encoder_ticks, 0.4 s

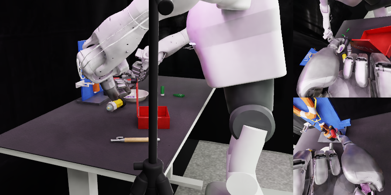R joints 63 -44 4 73 104 -37 -25, 522 -102 86, 85 50 -18, 53 -81 23, 29, tips -51 -76 195, -47 -113 195, -28 -78 95, -8 -81 90, 11 -88 80. L joints 104 -65 -43 79 0 50 -27, 331 264 164, -52 -85 -5, 7 2 -100, 16, tips -46 87 187, -46 112 189, -28 84 91, -7 86 85, 10 93 75. Camera -27 1183 391, 30 -91 -28, -95 -31 0
2770,1543,2099,2882,3227,1630,1765,29,-51,-76,195,-47,-113,195,-28,-78,95,-8,-81,90,11,-88,80,3232,1306,1553,2950,2050,2614,1742,16,-46,87,187,-46,112,189,-28,84,91,-7,86,85,10,93,75

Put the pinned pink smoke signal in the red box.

2781,1548,2148,2897,3488,1523,1928,31,-51,-76,195,-47,-113,195,-28,-78,95,-8,-81,90,11,-88,80,3232,1309,1554,2948,2051,2616,1738,34,-50,79,190,-48,119,191,-28,84,91,-7,86,85,10,93,75
